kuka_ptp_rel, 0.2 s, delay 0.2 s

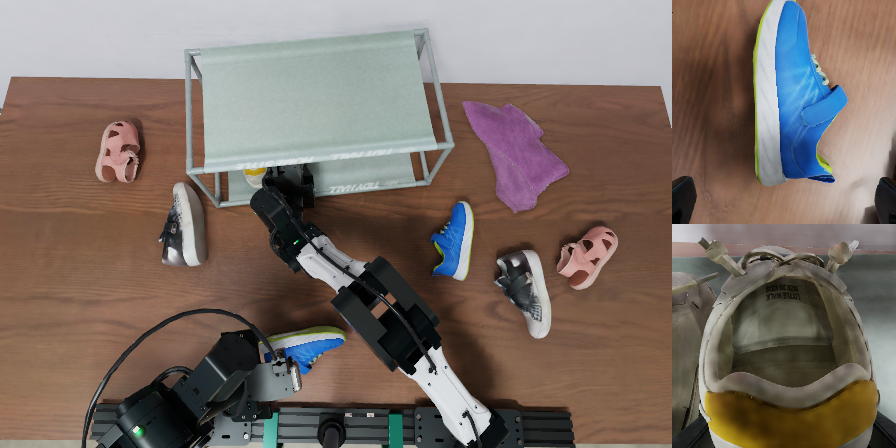R joints 44 144 92 23 37 17, 515 102 34, 93 4 -37, 6 -100 2, 57. L joints -44 41 38 -59 7 35, 116 114 134, 25 -39 -89, -96 -21 -18, 89. Camera 150 6 848, 28 -1 -96, 2 -100 1

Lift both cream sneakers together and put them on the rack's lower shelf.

R: PTP_REL {A1 0.24, A2 -0.30, A3 -0.25, A4 -0.01, A5 0.36, A6 0.12}
R: GRIP(70.4)
L: PTP_REL {A1 -0.20, A2 -0.01, A3 -0.02, A4 0.02, A5 -0.10, A6 -0.17}
L: GRIP(89.6)
